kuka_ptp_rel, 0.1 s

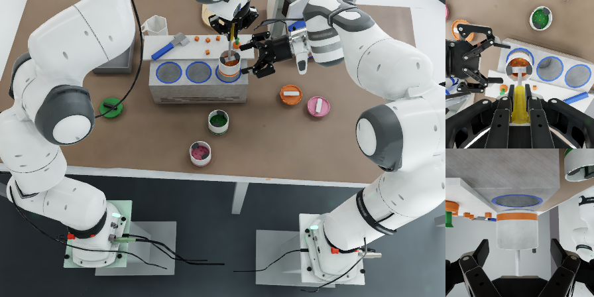R joints 28 4 -14 -127 79 111 53, 480 -55 192, -8 92 -39, -100 -9 1, 87. L joints -17 16 -38 -77 15 91 110, 470 -23 320, 8 3 -100, -33 94 0, 18. Camera -187 -27 1094, 37 1 -93, 6 -100 1

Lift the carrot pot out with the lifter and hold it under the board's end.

R: PTP_REL {A1 0.46, A2 0.57, A3 0.41, A4 0.24, A5 0.74, A6 0.65, A7 -0.23}
R: GRIP(87.2)
L: PTP_REL {A1 0.07, A2 0.00, A3 -0.05, A4 0.00, A5 0.00, A6 0.00, A7 0.00}
L: GRIP(0.2)
